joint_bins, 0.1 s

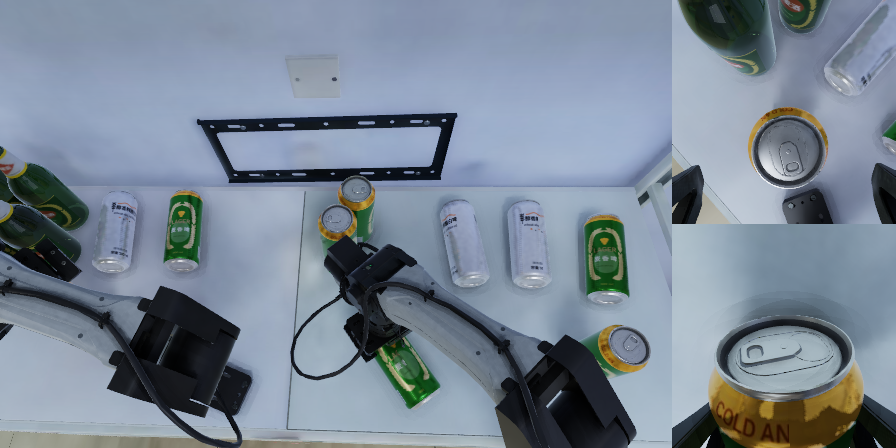R joints 62 121 92 -67 -1 7, 176 21 40, -6 -8 -99, 81 -58 0, 66. L joints 94 57 63 -74 10 22, 12 514 205, 13 38 -92, 94 -33 0, 98. Camera -1 3 787, 42 21 -88, 37 -93 -5

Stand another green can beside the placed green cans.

128 127 133 122 128 128 65 128 128 128 128 128 128 255
